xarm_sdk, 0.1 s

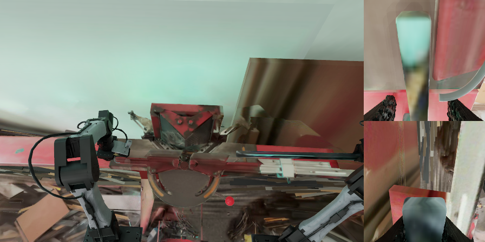R 344 -658 86, 21 0 -98, -98 0 -21, 28. L 331 406 15, -1 17 -98, -100 -3 0, 48. Camera -90 46 922, 57 3 -82, 6 -100 0
right.set_servo_cartesian([343.8, -658.2, 85.6, -167.8, -0.2, -89.9])
right.set_gripper_position(252)
left.set_servo_cartesian([331.4, 405.5, 15.1, 179.7, 10.0, -88.1])
left.set_gripper_position(431)

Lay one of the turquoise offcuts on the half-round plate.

right.set_servo_cartesian([348.6, -657.7, 86.6, -165.2, 1.1, -88.4])
right.set_gripper_position(153)
left.set_gripper_position(432)
